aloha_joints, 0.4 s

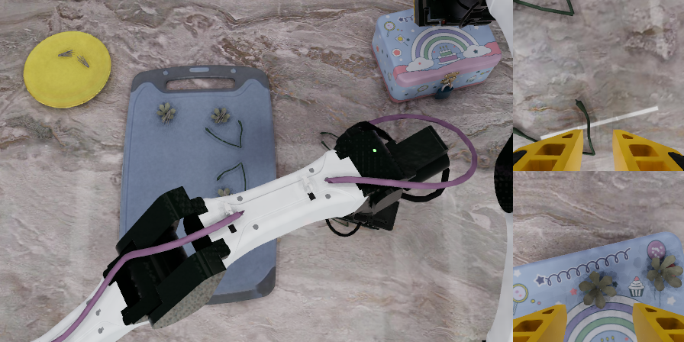R joints 3 134 125 -57 0 0, 552 -277 119, 41 1 -91, 5 -100 0, 45. L joints -61 143 127 -64 -7 -44, 267 -140 28, 17 -6 -98, -29 -96 1, 19. Camera -1 -10 871, 36 2 -93, 1 -100 -2
[-1.067, 2.502, 2.208, -1.125, -0.124, -0.763, 0.21, 0.047, 2.343, 2.190, -0.998, -0.001, 0.004, 0.48]

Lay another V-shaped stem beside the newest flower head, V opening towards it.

[-1.059, 2.512, 2.151, -1.073, -0.122, -0.765, 0.21, 0.047, 2.343, 2.190, -0.997, -0.001, 0.004, 0.48]
